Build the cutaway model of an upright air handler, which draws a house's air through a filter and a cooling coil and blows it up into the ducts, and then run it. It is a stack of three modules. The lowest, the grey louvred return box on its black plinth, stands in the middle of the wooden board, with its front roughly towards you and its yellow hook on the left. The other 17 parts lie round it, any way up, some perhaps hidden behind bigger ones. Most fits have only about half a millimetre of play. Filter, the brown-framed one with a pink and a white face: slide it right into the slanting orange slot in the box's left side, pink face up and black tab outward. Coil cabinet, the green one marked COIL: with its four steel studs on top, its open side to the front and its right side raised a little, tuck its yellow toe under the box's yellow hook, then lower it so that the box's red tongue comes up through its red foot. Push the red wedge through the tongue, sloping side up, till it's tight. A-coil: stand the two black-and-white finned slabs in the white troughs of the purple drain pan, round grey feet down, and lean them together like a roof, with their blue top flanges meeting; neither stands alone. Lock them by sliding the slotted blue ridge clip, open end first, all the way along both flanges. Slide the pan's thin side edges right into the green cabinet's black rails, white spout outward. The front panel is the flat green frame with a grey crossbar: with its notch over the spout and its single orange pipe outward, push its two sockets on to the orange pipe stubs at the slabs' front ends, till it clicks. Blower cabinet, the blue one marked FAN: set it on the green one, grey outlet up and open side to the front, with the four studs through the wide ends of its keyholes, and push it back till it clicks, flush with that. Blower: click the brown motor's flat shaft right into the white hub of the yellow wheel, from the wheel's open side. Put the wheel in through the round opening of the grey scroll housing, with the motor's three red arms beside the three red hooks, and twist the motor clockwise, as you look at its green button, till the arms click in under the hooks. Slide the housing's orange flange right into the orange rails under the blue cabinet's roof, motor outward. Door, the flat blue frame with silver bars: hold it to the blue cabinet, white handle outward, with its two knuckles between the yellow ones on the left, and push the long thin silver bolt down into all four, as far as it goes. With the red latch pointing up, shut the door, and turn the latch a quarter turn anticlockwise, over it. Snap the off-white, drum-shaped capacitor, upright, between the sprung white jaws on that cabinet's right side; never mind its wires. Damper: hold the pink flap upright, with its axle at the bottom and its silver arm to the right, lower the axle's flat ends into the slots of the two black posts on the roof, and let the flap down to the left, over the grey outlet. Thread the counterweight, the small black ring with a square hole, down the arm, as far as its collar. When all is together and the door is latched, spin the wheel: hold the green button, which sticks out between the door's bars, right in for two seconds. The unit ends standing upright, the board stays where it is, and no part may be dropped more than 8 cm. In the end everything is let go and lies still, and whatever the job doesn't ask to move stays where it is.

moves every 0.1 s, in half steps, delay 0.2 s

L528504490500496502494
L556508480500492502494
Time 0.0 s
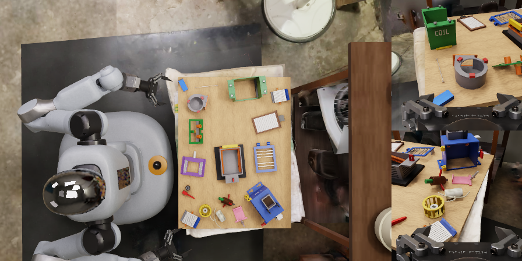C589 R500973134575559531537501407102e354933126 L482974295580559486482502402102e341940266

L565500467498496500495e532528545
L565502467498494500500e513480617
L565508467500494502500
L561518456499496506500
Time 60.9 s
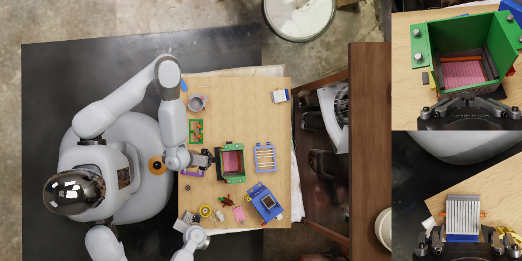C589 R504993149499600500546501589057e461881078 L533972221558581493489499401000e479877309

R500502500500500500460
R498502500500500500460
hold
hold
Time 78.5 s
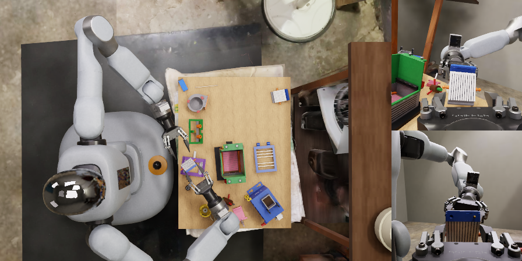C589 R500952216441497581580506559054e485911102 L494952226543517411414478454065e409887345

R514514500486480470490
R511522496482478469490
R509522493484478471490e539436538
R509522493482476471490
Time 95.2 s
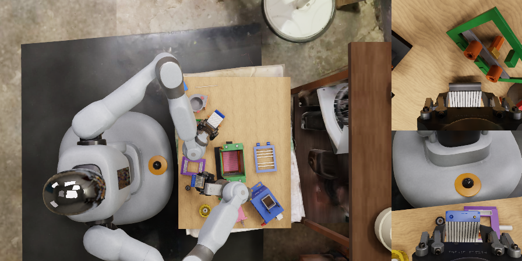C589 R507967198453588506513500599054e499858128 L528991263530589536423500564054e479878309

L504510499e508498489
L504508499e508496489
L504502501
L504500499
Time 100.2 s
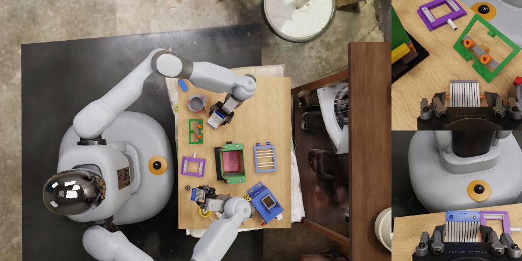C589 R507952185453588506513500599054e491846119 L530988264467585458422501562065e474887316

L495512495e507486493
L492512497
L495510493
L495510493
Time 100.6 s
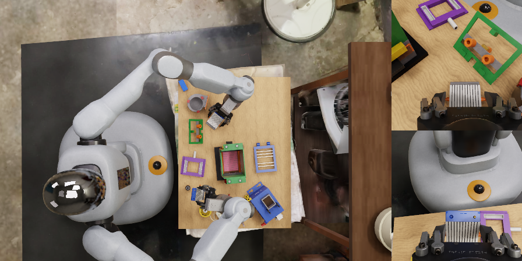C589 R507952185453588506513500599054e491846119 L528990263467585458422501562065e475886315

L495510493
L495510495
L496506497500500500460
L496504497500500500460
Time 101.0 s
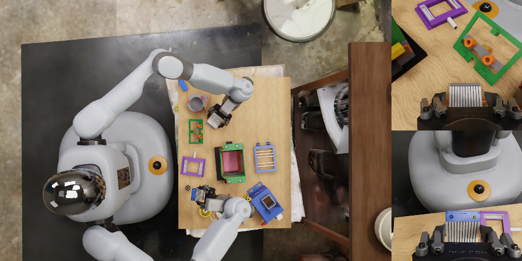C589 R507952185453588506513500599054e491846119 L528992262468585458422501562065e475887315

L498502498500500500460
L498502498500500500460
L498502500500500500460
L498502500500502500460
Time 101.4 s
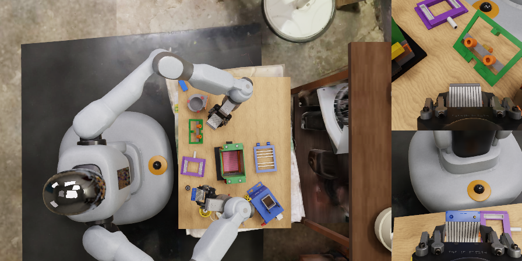C589 R507952185453588506513500599054e491846119 L528992262468585458422501562054e475887315

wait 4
L498468498
L496436497
L491428476504510486490
L482438459508520475490
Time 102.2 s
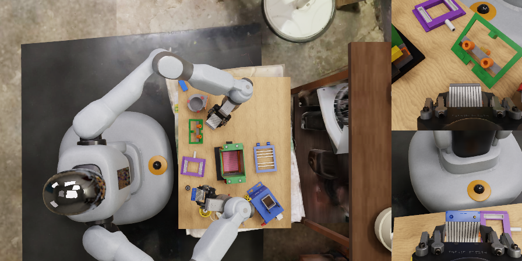C589 R507952185453588506513500599054e491846119 L526989261466585459422500563054e474885316

L466452440508528473490
L462464444508528473490
L461472446508526473490
L461476446510526473490
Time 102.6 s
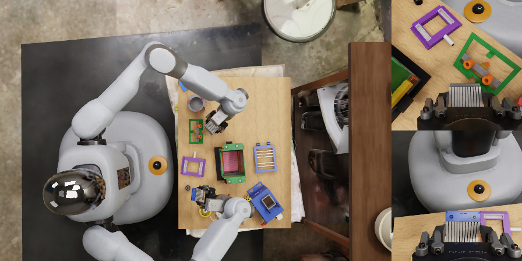C589 R507952185453588506513500599054e491846119 L523979254476592469432508573054e470874320

L463482446510526473490
L463486446510526473490
L463488446510526475490
L462490444510528475490
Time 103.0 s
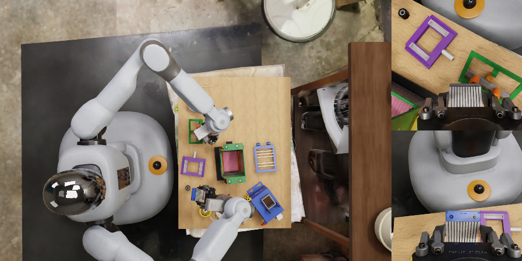C589 R507952185453588506513500599054e491846119 L517976245491597480449513585054e467868321

L464492444510528473490e509496491
L462492444508528473490e512498488
L460492442508526475490
L462492444510526475490
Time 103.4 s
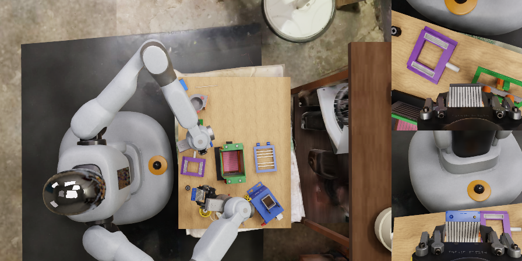C589 R507952185453588506513500599054e491846119 L512975236508599488468513594054e469865318

L463498446510528473490
L461504448510528473490
L459510448512526475490e545506442
L461514450512526475490e551512431
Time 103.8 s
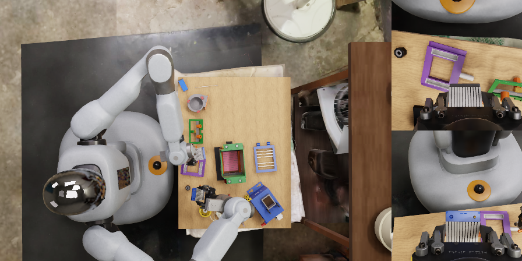C589 R507952185453588506513500599054e491846119 L506975225526596493488511599054e475863311

L461520452509524479490
L467524465509520483490
L474524474506514487490
L482518483503510492490e521526469
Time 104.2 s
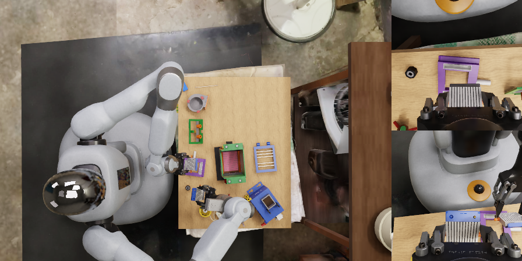C589 R507952185453588506513500599054e491846119 L500978215542591494507503600054e484865298

L489518492502506498490e511534492
L494518497
L501514496
L500514498
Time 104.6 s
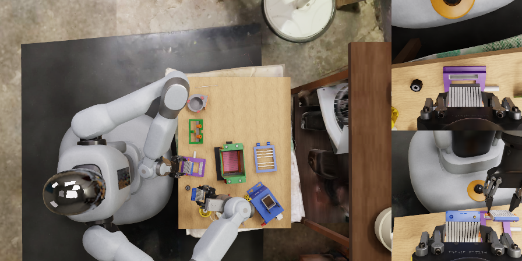C589 R507952185453588506513500599054e491846119 L497982213546589494513500599054e488869291

L500512498e503528505
L500512498e503532507
L500510498
L502508498500500498490
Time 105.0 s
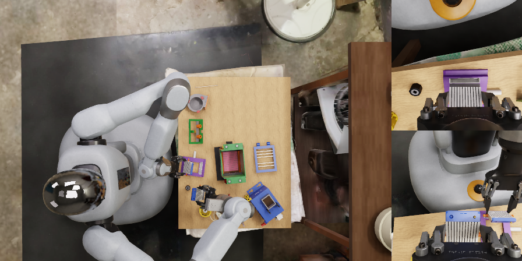C589 R507952185453588506513500599054e491846119 L497985212546589494513500599054e489872291

L502504500
Le499514506
Le499512508
hold
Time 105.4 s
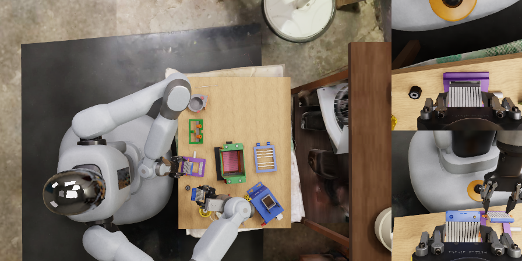C589 R507952185453588506513500599054e491846119 L497986212547588494514499599054e489875291

L503498496
L502498498
L502496498
L502496498
L502496498
L502496498
L502496498
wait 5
L502498500
L504496501
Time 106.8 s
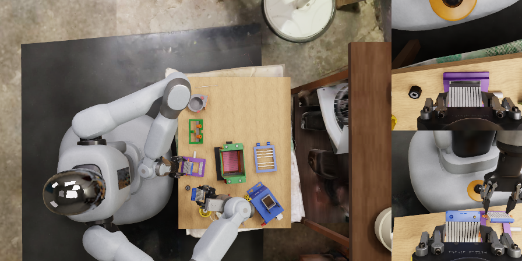C589 R507952185453588506513500599054e491846119 L497986212547588494513500599054e489876291

L504496499498500500490
L504496499
L502502498
L500508498
L500510500e499516506
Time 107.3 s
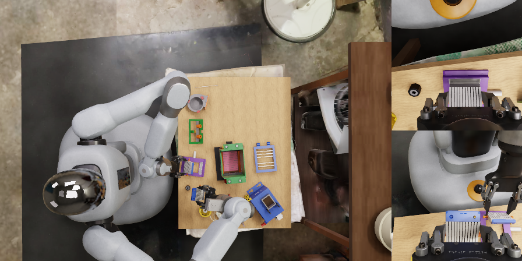C589 R507952185453588506513500599054e491846119 L498986212547588494513500599054e489876292

L498514500e499518506
L498514500
L500512500
L500508502
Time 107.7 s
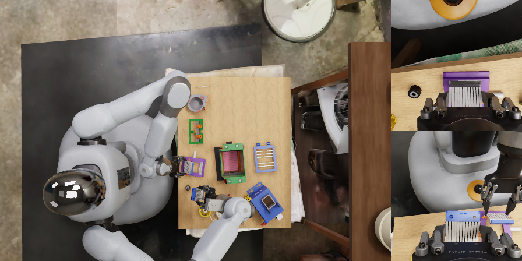C589 R507952185453588506513500599054e491846119 L498987212547588493513501599054e489878293

L500506500
hold
hold
hold
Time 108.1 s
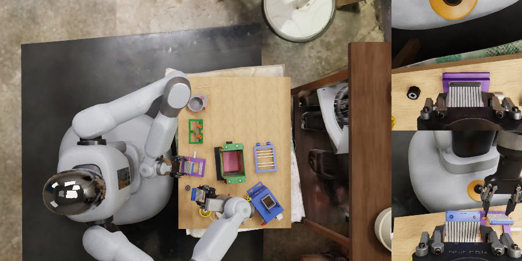C589 R507952185453588506513500599054e491846119 L498988212547588493513500599054e489879293

hold
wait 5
R505518523499500504490
R507538546501500506490
R507540548501500506490
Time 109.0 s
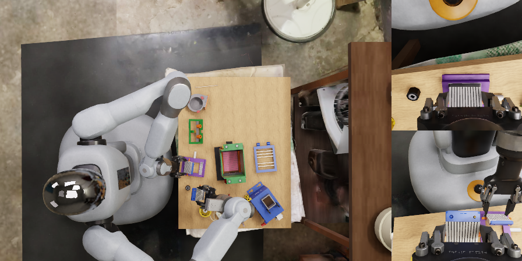C589 R507953186452588506513500599054e492847120 L498989212547588493513500599054e489879293

R507540548501500508490
R512544554503500508490e538556546
R510550558501500510490e537566548
R505530535501502506490
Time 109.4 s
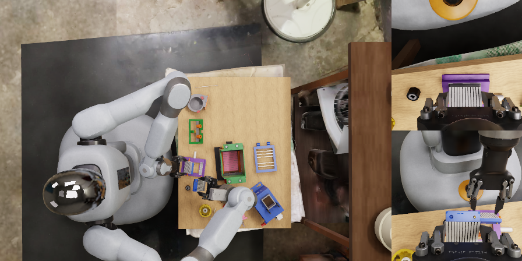C589 R509960196448585506513500599054e498853129 L498989212547588493513500599054e489879293

R505530535501500506490
R509534538501500506490
R504538539501500506490
R504530529
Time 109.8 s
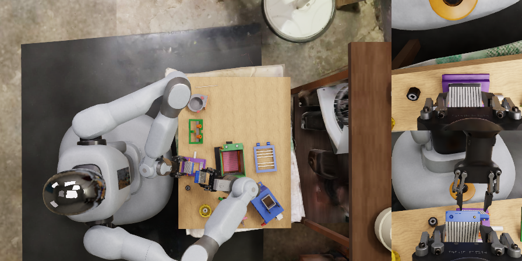C589 R510967204444583507513501599054e503862136 L498989212547588493513500599054e489879293

R503522523501500504490e510540512
R498520514e506536499
R495520507
R493516503
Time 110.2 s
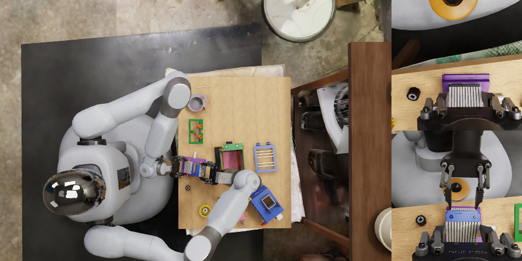C589 R511973209441581507512500599054e506868142 L498989212547588493513500599054e489879293

R494514501
R494514501
R494512499
R494514499e501516490
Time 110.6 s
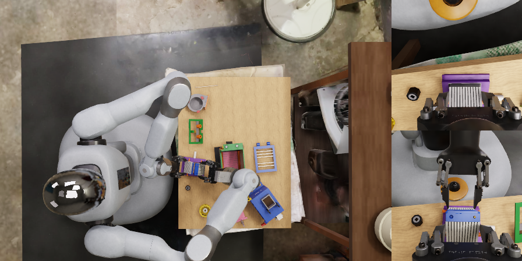C589 R510976210441581507512500599054e506871142 L498989212547588493513500599054e489879293

R494514499e501518490
R494506501
hold
hold
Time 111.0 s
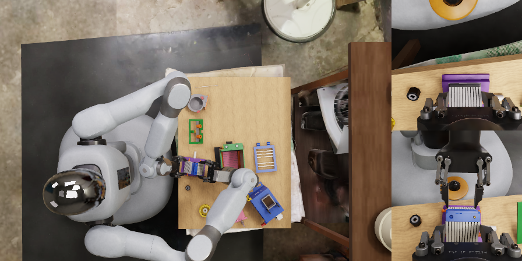C589 R509978210441581507512500599054e506874141 L498989212547588493513500599054e489879293

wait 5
R500500498
R500500498498502498490
R500506498
R500510500
R500510498
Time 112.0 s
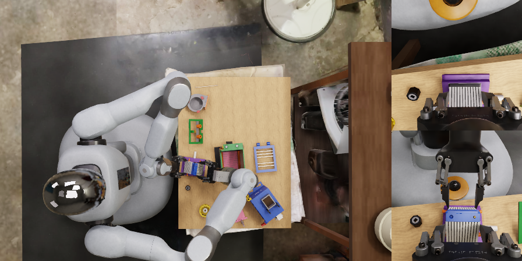C589 R508978210442581507513501599054e506874141 L498989212547588493513500599054e489879293

R500512498
R500512500
R500512500
R498510500499500494490
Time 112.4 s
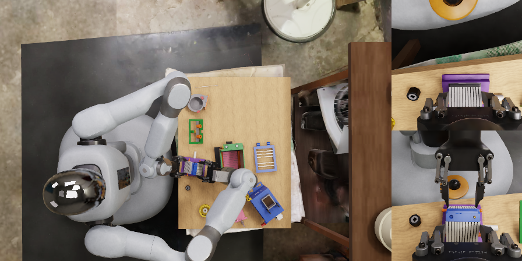C589 R508980210442581507513501599054e506874141 L498989212547588494513500599054e489879293

R494510499498498488490
R488502498498498486490e493486477
R488502500498498486490e494486475
R488502500499498494490
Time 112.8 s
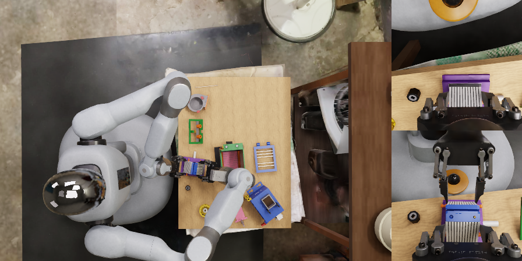C589 R509982210447585507513501599054e506873140 L497989212546588493513500599054e489879292

R488502500 L504498501
R488502500 L506498501
R488502498 L504498499
R490502499 L504498499
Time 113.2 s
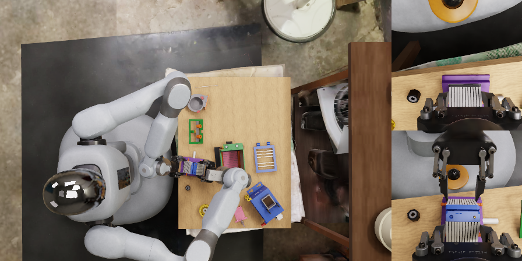C589 R509982210452588506513500599054e505871137 L497989212546589494513500599054e489879293

R490502501 L506498501
R490502501 L506498501
R490502501 L506498501
R490502501 L506498501
R490502501 L506498501
R490502501 L506498501
R490502501 L504498501
R490502501 L504498501
R490502501 L504498501
R501472496502500502490 L506468499498500500490
R512440490502502502490 L506438499498500502490
R523448465502514500490 L511440494490500513490
R527474443504524499490 L510462489482502524490
R522490449502522498490 L507480495485500520490
R522494449502524498490 L505488495487498520490
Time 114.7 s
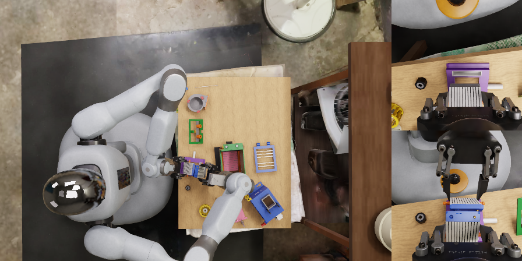C589 R511974206451587510519499598054e503868131 L498980211540591488515506599054e485874300

R523494443504528499490 L497494490482498528490
R522498445502522500490 L505494495487496520490
R520496448502522500490 L505498497487496520490
R523494443504528501490 L498498488480498527490
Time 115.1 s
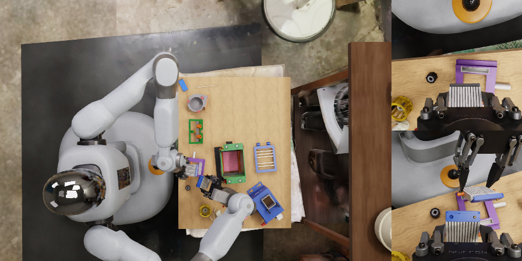C589 R514973195454586520536497593054e498867117 L500976209526594478512519597054e478874311

R522496447502524498490 L505500497485494520490
R520496448504522499490 L503500494485494520490
R521494442504526499490 L494498487482494528490
R522498447502524500490 L503500494487494520490
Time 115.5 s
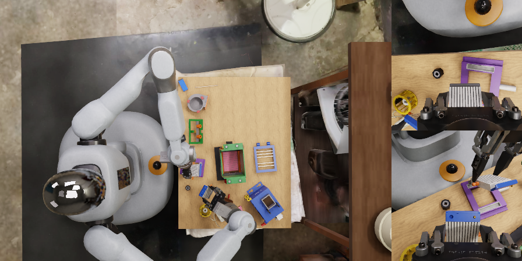C589 R518972185458586529550495586054e491867107 L501975208513594468507532595054e473876316

R519496450504524501490 L503500492485492518490e487532516
R525494441504528499490 L498500488480490525490e485538518
R522496445502524500490 L499500492485492520490
R522496449504522501490e461516460 L501500492485492520490
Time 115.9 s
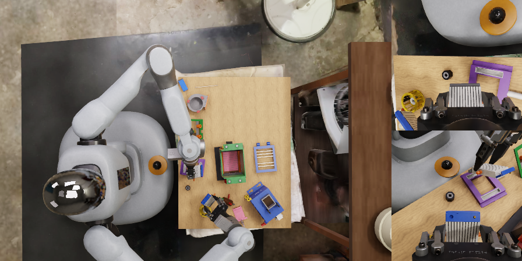C589 R521972175463585538564494576054e484868098 L502974206501591458497542590054e471880319

R527494439504528499490e452518455 L496498485480490525490
R522498447502524498490 L503504494485490520490
R522496449502522498490 L501502492485490520490
R527494443504526499490 L498500488482488524490
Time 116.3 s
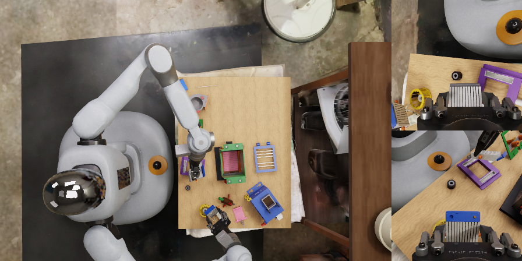C589 R525971163470584546576492564054e476871089 L504973204492584447485551584054e469885321

R524496445504524501490 L501502492487490518490
R514498472500512500490 L501502490485486520490
R507498493 L500498484478482527490e487540508
R504498499 L502504488478480529490e484546510
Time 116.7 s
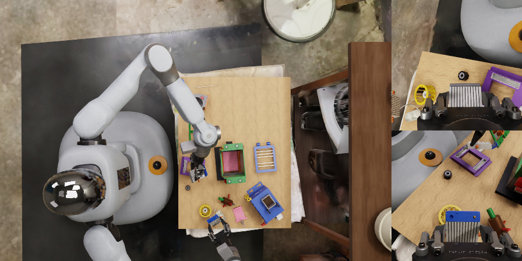C589 R528971154476582551585491553054e470872084 L505973202486577438471557577054e468888322

R504498499 L504504488478478527490
R505498497 L504502486480478527490
R505500497 L502504486480478527490
R503500496 L504502484480476527490
